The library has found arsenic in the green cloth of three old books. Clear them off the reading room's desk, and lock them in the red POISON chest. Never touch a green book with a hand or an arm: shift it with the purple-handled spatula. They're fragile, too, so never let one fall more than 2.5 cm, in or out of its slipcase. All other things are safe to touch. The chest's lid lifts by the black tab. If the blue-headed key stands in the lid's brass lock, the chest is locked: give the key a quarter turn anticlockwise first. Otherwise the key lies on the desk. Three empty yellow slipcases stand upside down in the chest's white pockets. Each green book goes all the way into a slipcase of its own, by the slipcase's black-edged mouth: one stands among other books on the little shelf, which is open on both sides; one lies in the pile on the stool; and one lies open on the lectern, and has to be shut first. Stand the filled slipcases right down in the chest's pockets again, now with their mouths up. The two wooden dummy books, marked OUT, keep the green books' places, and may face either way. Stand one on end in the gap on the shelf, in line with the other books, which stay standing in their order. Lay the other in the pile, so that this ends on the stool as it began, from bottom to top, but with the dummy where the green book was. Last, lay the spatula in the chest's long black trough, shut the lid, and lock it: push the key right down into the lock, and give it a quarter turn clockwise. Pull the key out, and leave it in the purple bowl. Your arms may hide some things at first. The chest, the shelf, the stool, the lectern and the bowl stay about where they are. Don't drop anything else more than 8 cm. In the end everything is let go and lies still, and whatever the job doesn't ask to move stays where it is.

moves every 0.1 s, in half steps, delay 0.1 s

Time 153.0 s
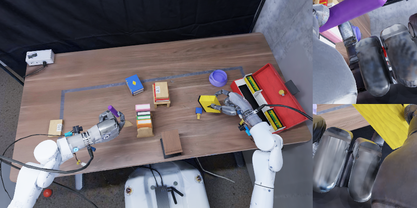C564 R566717359432569526463499407028e585704222 L458701338504530595594465507014e401661205

R461510475504484515490e520496489
R461512477504484515490e521498493
R444510471505480519490
R451512476504484515490
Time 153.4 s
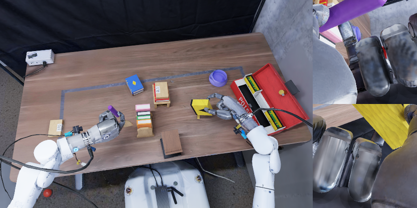C564 R555717353419556518478499403028e588703221 L458701338504530595594465507014e401661205

R453512478501484516490
R441510476502480523490
R448512481503484519490
R446514485501486518490
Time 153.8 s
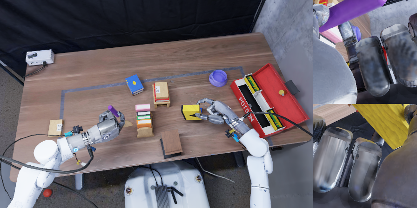C564 R546719349412546510488499401028e588703222 L458701338504530595594465507014e401661205

R438512484502484523490
R441512486503484519490
R440516492501486518490e500504535
R438514494501486520490
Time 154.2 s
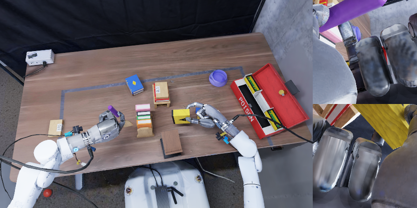C564 R535722345406533502498499400028e586704226 L458701338504530595594465507014e401661205

R437518492499486520490
R462508498500492512490
R469504503501496506490
R467500503501498506490
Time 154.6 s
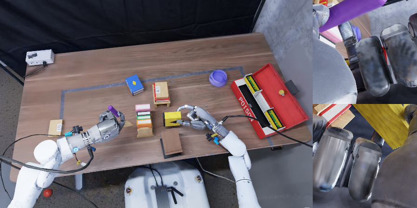C564 R525724344403523495505500400028e585705233 L458701338504530595594465507013e401661205

R464502498501496506490
R472500499
R477500502500498502490
R480498501499498504490
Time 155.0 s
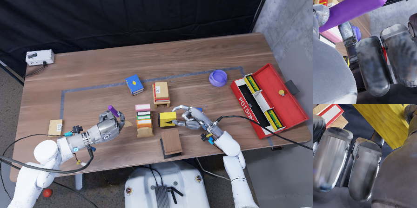C564 R519725344402520493507500400028e583705235 L458701338504530595594465507013e401661205

R482500501
R484500501502498502490
R484500501
R486500502502498502490
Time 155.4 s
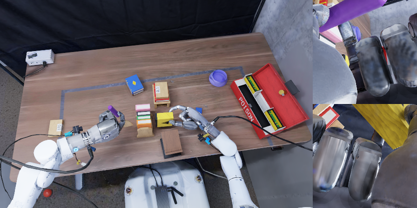C564 R516726343402518492508500400028e582705236 L458701338504530595594465507013e401661205

R492498501
R498496502
R500496502
R500496502
